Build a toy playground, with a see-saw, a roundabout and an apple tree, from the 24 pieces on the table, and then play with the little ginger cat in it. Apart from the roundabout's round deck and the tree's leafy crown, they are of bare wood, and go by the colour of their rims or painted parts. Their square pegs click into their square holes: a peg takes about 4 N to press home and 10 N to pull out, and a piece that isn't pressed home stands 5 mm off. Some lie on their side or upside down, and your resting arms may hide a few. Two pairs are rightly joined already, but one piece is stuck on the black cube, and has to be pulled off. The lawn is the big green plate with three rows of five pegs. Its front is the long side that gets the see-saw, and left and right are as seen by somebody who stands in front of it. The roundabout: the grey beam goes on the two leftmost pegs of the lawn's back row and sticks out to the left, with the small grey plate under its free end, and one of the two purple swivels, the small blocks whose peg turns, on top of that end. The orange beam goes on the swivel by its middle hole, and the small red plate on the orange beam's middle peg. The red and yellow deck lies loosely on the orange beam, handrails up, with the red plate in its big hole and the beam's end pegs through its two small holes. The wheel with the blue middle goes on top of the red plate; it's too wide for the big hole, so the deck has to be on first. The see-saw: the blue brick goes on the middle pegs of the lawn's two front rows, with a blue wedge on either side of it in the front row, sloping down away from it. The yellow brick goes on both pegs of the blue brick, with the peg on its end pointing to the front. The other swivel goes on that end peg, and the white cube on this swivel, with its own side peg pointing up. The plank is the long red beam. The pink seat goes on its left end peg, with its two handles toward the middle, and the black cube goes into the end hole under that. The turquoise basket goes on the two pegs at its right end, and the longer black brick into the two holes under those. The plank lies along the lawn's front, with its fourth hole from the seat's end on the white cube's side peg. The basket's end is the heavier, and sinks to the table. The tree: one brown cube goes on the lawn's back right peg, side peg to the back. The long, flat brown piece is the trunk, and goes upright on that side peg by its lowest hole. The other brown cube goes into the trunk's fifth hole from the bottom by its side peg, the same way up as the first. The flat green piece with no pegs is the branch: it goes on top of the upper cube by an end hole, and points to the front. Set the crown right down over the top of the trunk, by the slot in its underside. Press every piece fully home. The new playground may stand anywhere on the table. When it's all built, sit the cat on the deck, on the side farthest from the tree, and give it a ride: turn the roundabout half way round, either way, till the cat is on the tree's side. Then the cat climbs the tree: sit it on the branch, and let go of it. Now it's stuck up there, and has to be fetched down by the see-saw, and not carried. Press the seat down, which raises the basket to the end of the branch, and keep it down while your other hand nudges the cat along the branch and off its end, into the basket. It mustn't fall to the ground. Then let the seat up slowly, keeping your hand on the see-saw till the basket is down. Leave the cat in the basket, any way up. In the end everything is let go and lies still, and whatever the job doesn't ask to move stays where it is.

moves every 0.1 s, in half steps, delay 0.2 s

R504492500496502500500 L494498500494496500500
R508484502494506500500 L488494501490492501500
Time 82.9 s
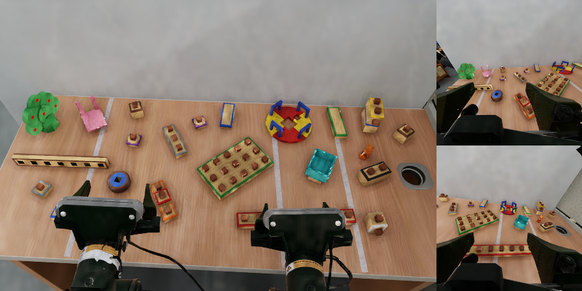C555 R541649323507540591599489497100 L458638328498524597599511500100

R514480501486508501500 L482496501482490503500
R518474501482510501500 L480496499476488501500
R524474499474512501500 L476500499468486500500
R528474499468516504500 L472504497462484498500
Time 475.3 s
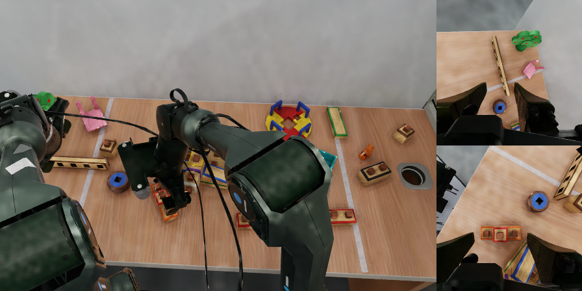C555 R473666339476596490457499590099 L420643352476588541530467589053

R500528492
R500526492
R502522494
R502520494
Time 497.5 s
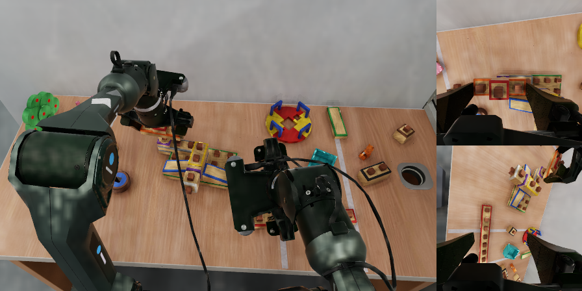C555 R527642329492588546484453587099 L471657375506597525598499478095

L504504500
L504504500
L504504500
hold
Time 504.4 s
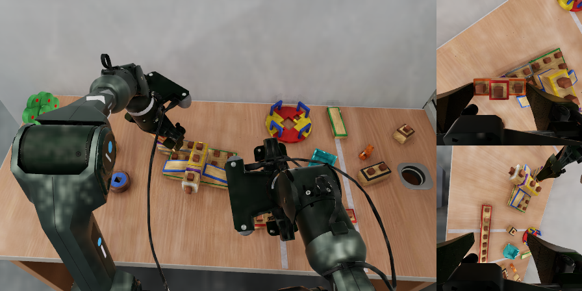C555 R527642329492588546485453587086 L471662375518596520578498438095

R513496527495536510461 L500496500
R516500531493542512474 L496472494
R518500533493546512489 L491452488
R518500533495546514500 L489440485
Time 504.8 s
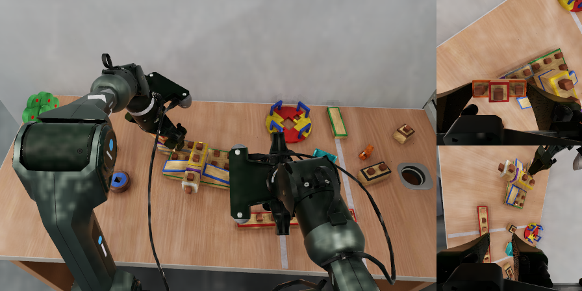C555 R529641333495589546503455589030 L472662375518596519579498438099

R518500533497548514500 L487434485
R518500535497548514500 L487454489
R518500537497548512500 L490474493
R518500537499546512500 L492488494
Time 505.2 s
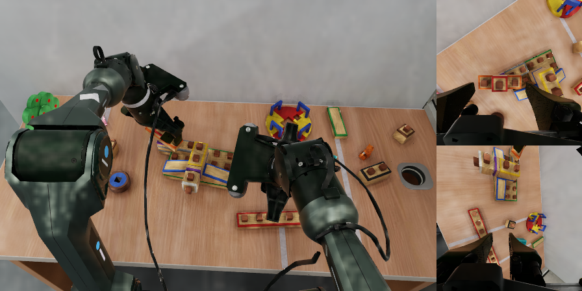C555 R531641337499590543529459586029 L471654373519596518578496438099

R518502537499546512500 L494492496
R518504537501548512500 L494492498
R518504537501548512500 L494492498
R518504537501548512500 L496494498
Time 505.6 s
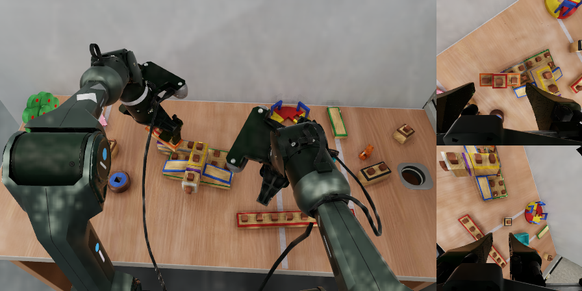C555 R534641343504591541553463576029 L470653373519596518578497438099

R516502539503546512500 L498496498
R518504539503546512500
R518506539503548512500
R520506539505548512500
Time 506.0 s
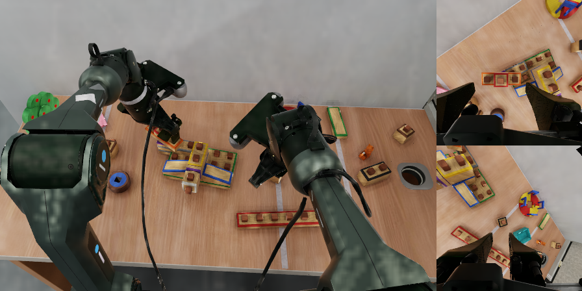C555 R536642348509591539574467559029 L470652373518597519578498438099

R518508539505548510500
R520508539507546510500
R518508539507546510500
R518510539509546510500
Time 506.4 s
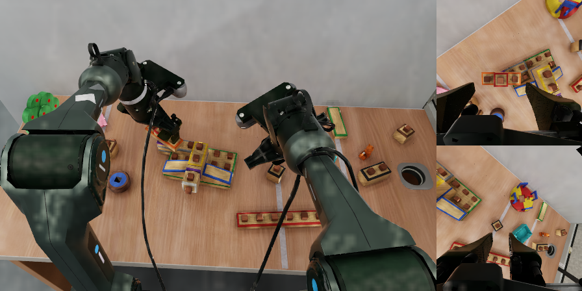C555 R538643353514592538589471536029 L470652373518597519578498438099

R518510541509548510500
R520512541509548510500
R520512541511546509500
R520512541511546509500
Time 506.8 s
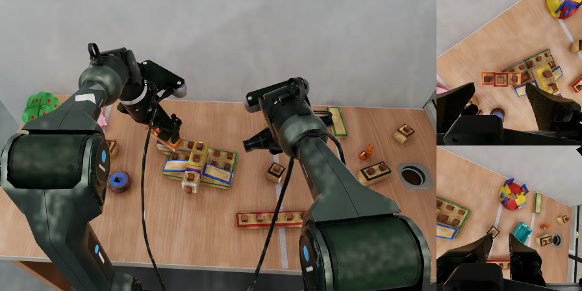C555 R541645359519591536596475511029 L470652373518597519578498438099

R520514541511546509500
R520514541513546509500
R520516541512546507500
R520518541514546507500
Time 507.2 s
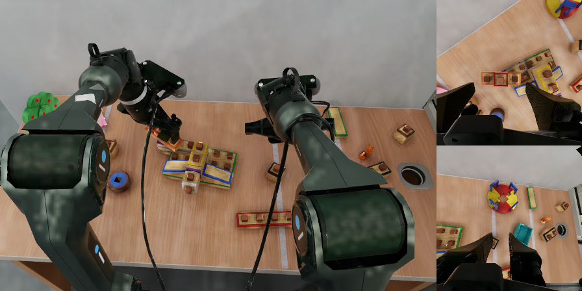C555 R543647364524591535597481484029 L470652373518597519578498438099

R522518541514544507500
R522520541514544507500
R522522541514544507500
R522526541516544507500
